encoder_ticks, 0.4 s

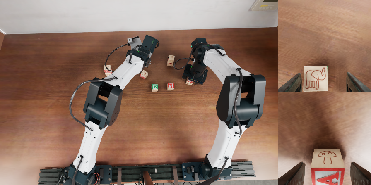R joints 1 127 95 -58 1 24, 417 -240 25, -1 0 -100, -38 -92 0, 54. L joints -29 143 116 -35 -27 -40, 549 32 46, 59 18 -79, 31 -95 2, 54. Camera 71 25 789, 35 0 -93, -3 -100 -1
2058,3495,3130,1383,2055,2317,54,1718,3671,3372,1655,1746,1596,54

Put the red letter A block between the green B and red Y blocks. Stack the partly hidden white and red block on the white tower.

2057,3503,3132,1385,2055,2308,13,1726,3706,3377,1656,1754,1597,14
